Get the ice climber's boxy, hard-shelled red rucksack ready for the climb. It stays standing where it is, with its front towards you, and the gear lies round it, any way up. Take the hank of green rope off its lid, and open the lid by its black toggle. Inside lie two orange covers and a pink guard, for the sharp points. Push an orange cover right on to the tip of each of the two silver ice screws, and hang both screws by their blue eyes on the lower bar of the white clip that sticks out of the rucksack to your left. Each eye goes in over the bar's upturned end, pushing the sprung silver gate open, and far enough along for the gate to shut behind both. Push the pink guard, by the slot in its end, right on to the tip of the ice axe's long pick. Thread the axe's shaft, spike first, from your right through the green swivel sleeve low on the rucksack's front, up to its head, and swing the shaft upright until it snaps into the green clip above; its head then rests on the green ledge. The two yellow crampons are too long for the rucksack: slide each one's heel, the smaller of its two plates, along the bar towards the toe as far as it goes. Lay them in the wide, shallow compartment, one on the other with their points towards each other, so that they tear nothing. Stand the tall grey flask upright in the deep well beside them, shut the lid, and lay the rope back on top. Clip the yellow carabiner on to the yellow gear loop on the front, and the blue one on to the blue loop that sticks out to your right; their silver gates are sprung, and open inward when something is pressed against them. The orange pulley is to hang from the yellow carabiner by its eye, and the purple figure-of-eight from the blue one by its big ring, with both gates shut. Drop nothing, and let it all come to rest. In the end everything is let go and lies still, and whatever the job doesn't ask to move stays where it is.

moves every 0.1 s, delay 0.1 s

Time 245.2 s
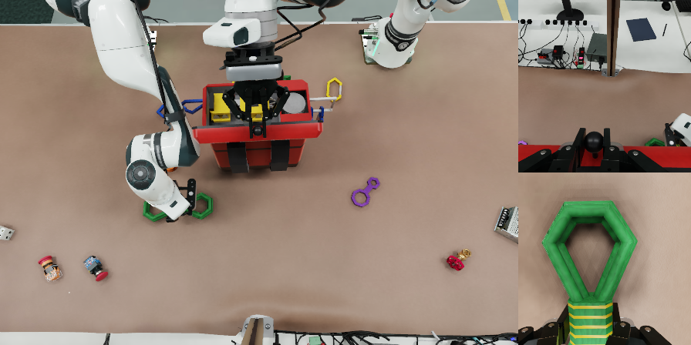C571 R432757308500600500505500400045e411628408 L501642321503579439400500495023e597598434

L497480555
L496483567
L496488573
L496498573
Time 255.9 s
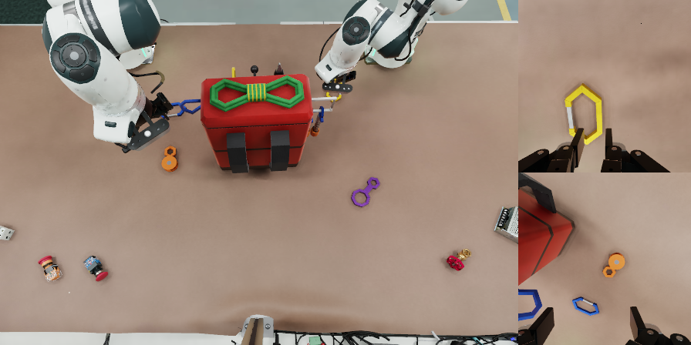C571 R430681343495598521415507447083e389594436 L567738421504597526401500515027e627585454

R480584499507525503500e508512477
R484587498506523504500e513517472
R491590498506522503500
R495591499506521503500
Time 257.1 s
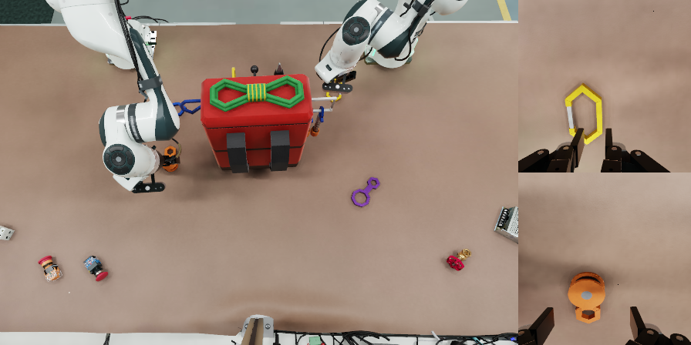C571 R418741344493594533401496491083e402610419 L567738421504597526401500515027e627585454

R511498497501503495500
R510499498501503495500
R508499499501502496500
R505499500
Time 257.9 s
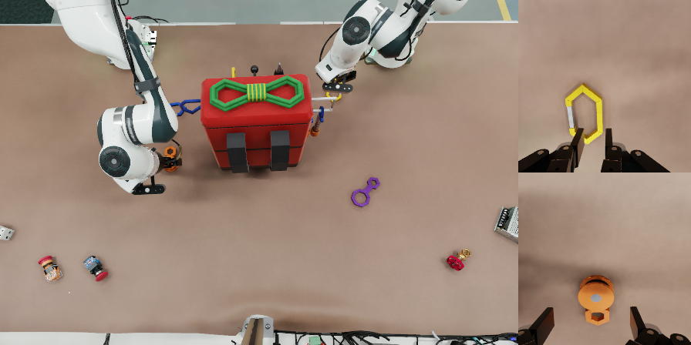C571 R421741343498594534400500494083e401610418 L567738421504597526401500515027e627585454

hold
hold
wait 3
R499512504 L500505505
R498524509 L501510509
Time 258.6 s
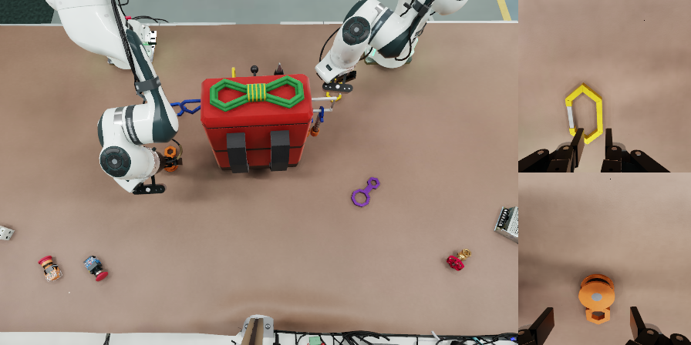C571 R421741343498594534400500493083e401610417 L568738421504597526401500515027e627585454

R498537513 L501515513
R497545514 L500519513
R497538510 L498516509
R497530506 L498522507
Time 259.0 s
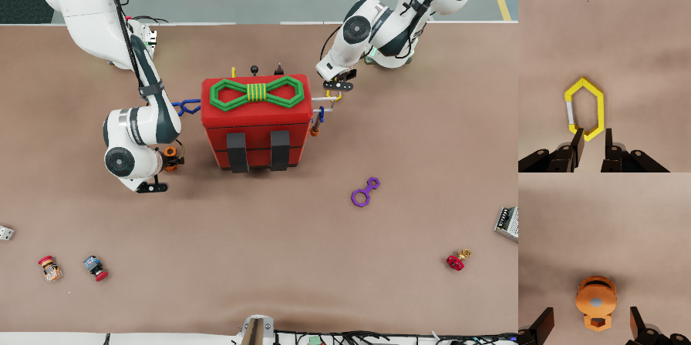C571 R421748347498594535400501493083e402612417 L569740425504596526401499515027e626585454

R498521503 L496527506
R499514501 L497527504
R499510501 L498529503
R499509500 L497528502
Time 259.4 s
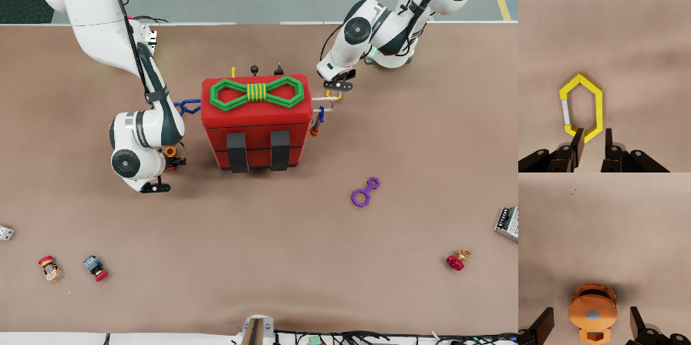C571 R420753349498594535400500493083e404614415 L569744427502596526401498515027e623586453

R499508500 L497526502
R499509500 L497524501
R499509500 L497520500
R499508500 L496518499
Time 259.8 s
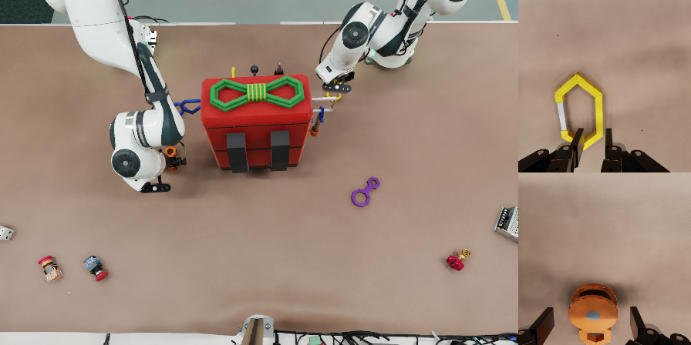C571 R421754349498594535400500493083e404614415 L569749429503596527401498515027e617587451

R499508500 L496518499
R499508500 L495518499
R499507500 L496517498
R499505500 L496516498
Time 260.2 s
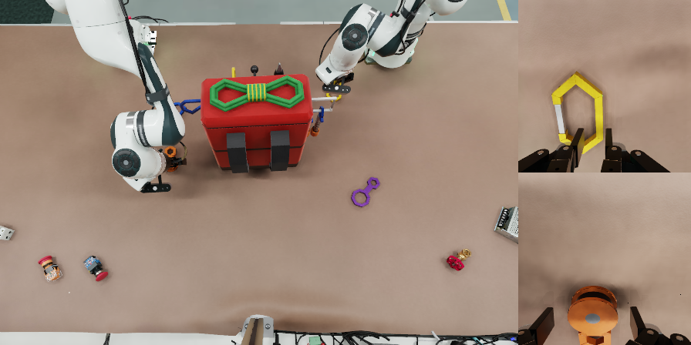C571 R420755349498594534400500493083e404614415 L569751429502596527401498515027e615587450

R499502500 L495515498
L495514497
L495512497
L495511496
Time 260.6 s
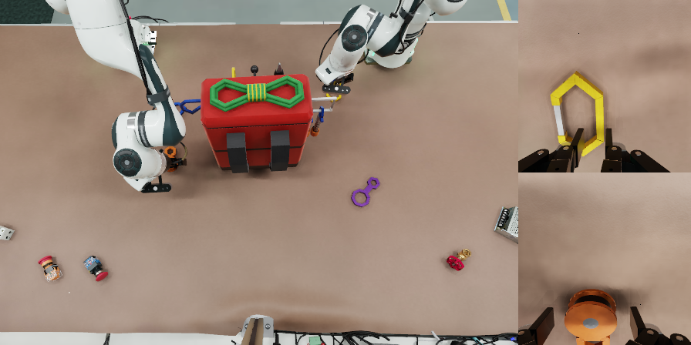C571 R420756349498594534400500493083e405614415 L570752430503596527401498515027e613588449

L494511496
L494511496
L496510497
L498509498
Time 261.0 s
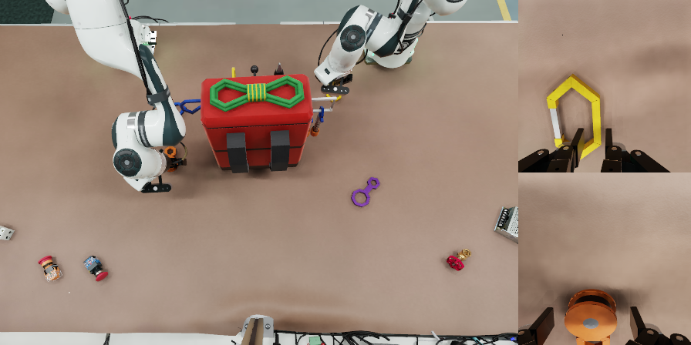C571 R420756349498594534400500493083e405614415 L568753429503597526401499515027e611588449

L500506498
L501503499
hold
L501497500
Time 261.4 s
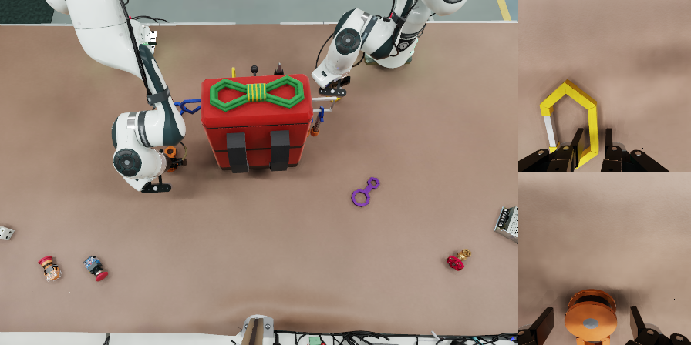C571 R420756349498594534400500493083e405614415 L568755429504597526401500516027e608590447

L501496500
L501496501
L500496501
L500496502
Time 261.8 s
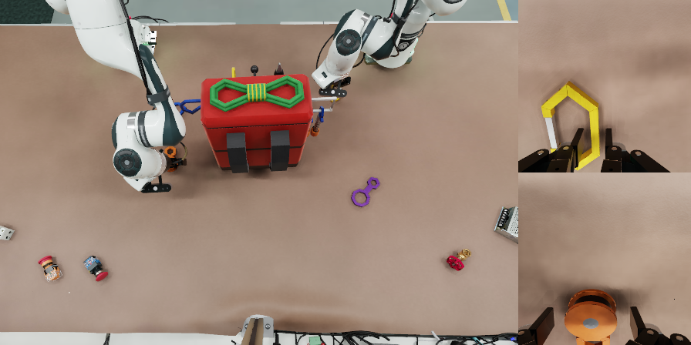C571 R420756349498594534400500493083e405614415 L568755428504597526401500515027e607590447

L500496502
L500496501
L501497501
L502497502
L503498502
L503499502
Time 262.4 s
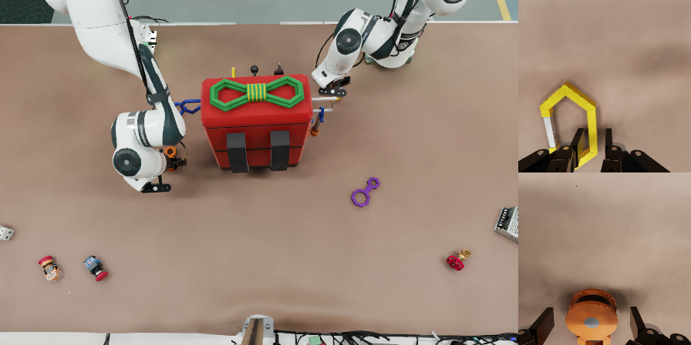C571 R420756349498594534400500493083e404614415 L568755428503597525401499515027e608589448

L503500502
L502500501
hold
hold
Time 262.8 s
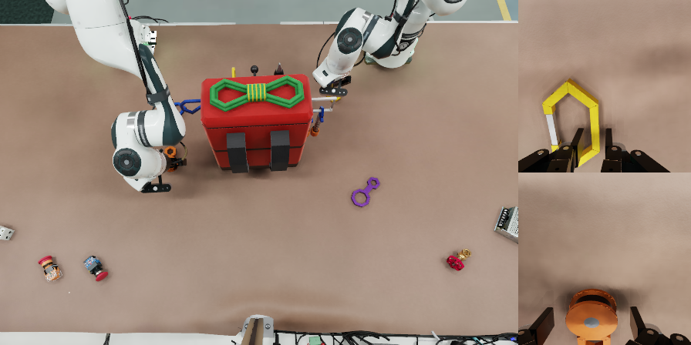C571 R420756349498594534400500493083e404614415 L568755429504597526401500515027e609589448

hold
R500500501501500501460 L500500500500499500473
R500500501501500501460 L500500500500499500473
R500500500501500501460 L500500500500499500474
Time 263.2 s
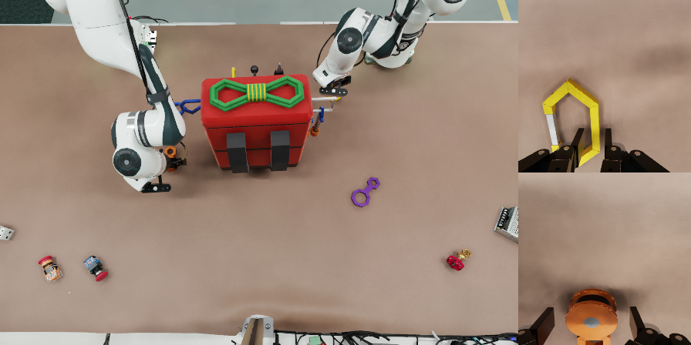C571 R420756349498594534400500493074e404614415 L568755429504597526401500515018e609589448

R500500499500500500460 L500500500500499500490
R500500499500500500460 L500500500500499500491
R500500499500500500460 L500500500500499500491
R500500499500500500460 L500500500500499500491
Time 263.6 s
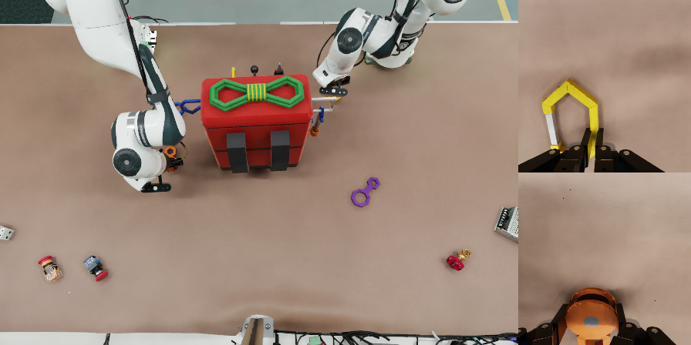C571 R420756349498594534400500493054e404614415 L568755429504597526401500515009e609589448

hold
hold
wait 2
R500490499 L500490500
R500480499 L500480500
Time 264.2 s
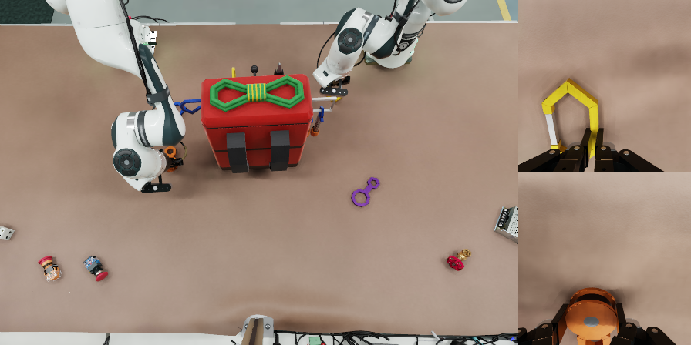C571 R420756349498594534400500493054e404614415 L568754429503597526401500514009e611589448

R502469509506503498490 L494468504502501502491
R503462519511506496490 L489458506503503504491
R507457543518510494490 L472450518508505510491
R511455561523513492490 L458445527512507514491
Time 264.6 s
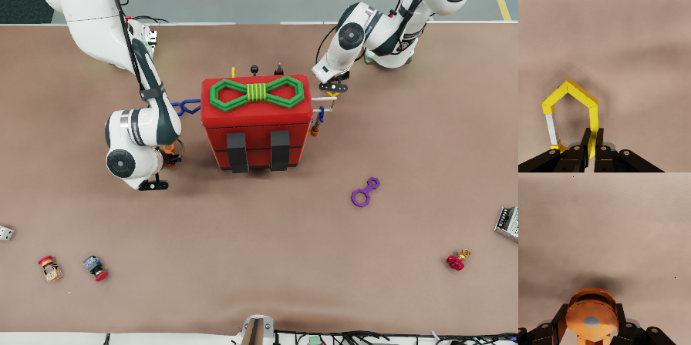C571 R421748353501591542400503496054e402611417 L565747431501596530401497514009e617587451

R514457577525514492490 L444445535515508519491
R516461586524513492490 L433447540517509523491
R518464592523512493490 L428451541516509525491
R520466595522511494490 L428453540515509526491
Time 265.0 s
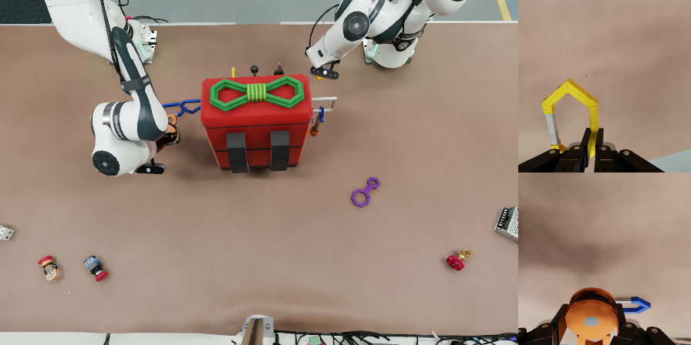C571 R425734377517574565401513511054e396605421 L548728444482586547406471516009e629585456

R521467596522510495490 L428453537513508526491
R521467596522510496490 L429452536512508527491
R522468596522509496490 L430449534511507528491
R523468595522509496490 L431446533510507529491
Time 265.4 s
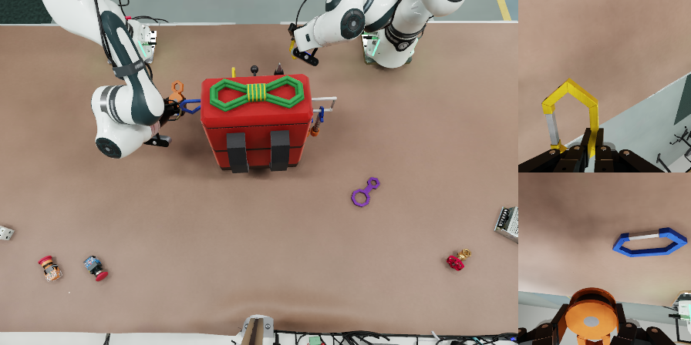C571 R432724404528554579404516523054e392600427 L528713457463570561419443515009e630585457

R525469594522508497490 L433444530508506529491
R527469594522508497490 L434443529507505530491
R529469593523507497490 L435441528507504530491
R530470593524507498490 L437440528506503531491
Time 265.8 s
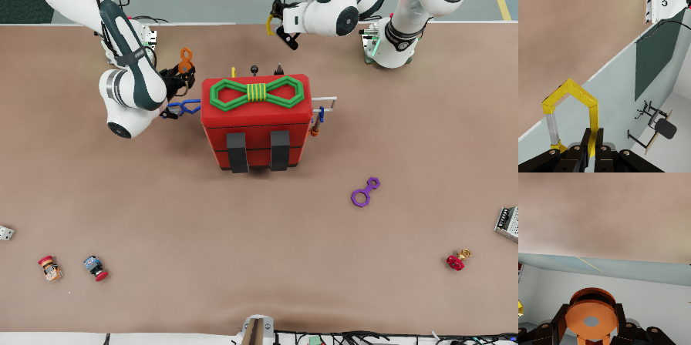C571 R442715430538531587407517534054e390596432 L509693467446548569442419510009e629585457

R533470590526506498490 L439439526505502531491
R535470588527505498490 L440439525504501532491
R541470584528504497490e517506500 L443442522504501531491
R545471580530503497490e527513493 L445445520503500530491
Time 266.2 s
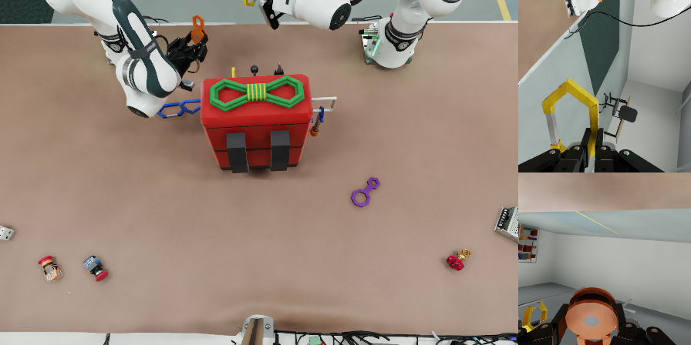C571 R454704456545503589411513544054e394596435 L494670475433520571474403503009e629585458

R550474568531502497490 L452463515502499525491
R553477556533502497490 L456479511501499521491
R549485537526501498490 L467498507500499512491
R545491523519500499490 L475510505499500506491
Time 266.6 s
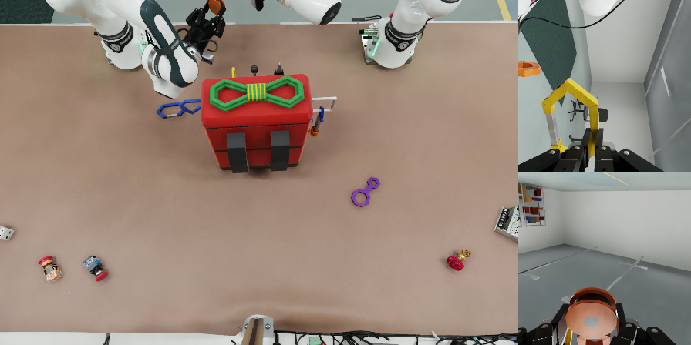C571 R470693474547473584413505550054e401600433 L484655478429500570499400499009e626585458

R531498512511499500490 L481515503
R518501506506498501490 L484514504
R508502503503498502490 L486513504
R504502503502498503490 L486513504
